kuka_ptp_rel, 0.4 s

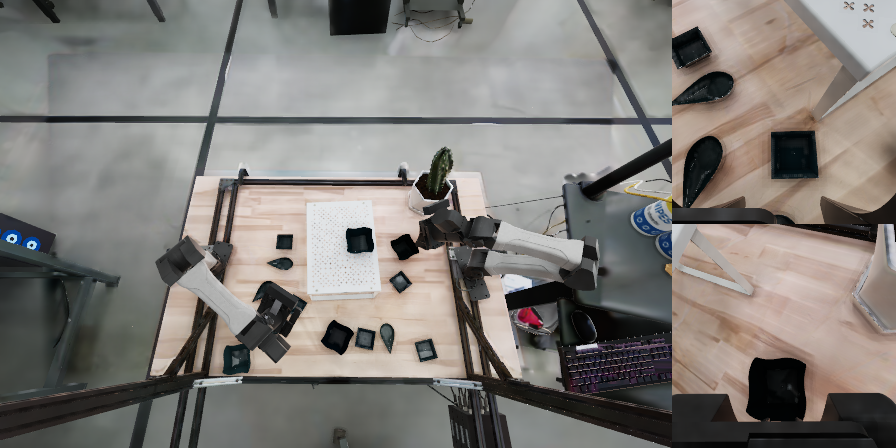R joints -36 50 33 -39 7 39, 81 -272 102, 34 46 -82, 47 -84 -28, 24. L joints -30 106 75 -68 -33 -103, -164 202 73, 50 -27 -83, -52 -86 -3, 73. Camera -252 24 1051, 39 0 -92, 2 -100 0

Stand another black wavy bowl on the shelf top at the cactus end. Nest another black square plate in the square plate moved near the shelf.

R: PTP_REL {A1 -0.32, A2 1.15, A3 -2.12, A4 2.71, A5 0.06, A6 -0.22}
R: GRIP(26.3)
L: PTP_REL {A1 0.81, A2 1.21, A3 -1.04, A4 2.57, A5 -0.03, A6 0.79}
L: GRIP(72.0)
